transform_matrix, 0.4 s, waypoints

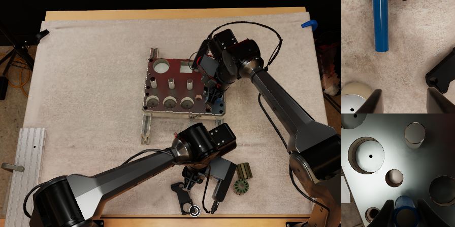R 391 -50 107, 6 31 -95, 92 -39 -6, 18. L 166 -12 103, 0 0 -100, -91 41 0, 35. Camera -22 7 992, 36 6 -93, 1 -100 -6
right matrix: 0.386 0.920 0.064 0.391 0.870 -0.386 0.307 -0.050 0.307 -0.063 -0.950 0.107; gripper: 0.018
left matrix: -0.412 -0.911 0.000 0.166 -0.911 0.412 0.002 -0.012 -0.002 0.001 -1.000 0.103; gripper: 0.035

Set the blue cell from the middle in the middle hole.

right matrix: 0.355 0.923 0.148 0.386 0.855 -0.385 0.349 -0.053 0.379 0.003 -0.925 0.100; gripper: 0.000
left matrix: -0.412 -0.911 0.000 0.166 -0.911 0.412 0.001 -0.012 -0.001 0.001 -1.000 0.103
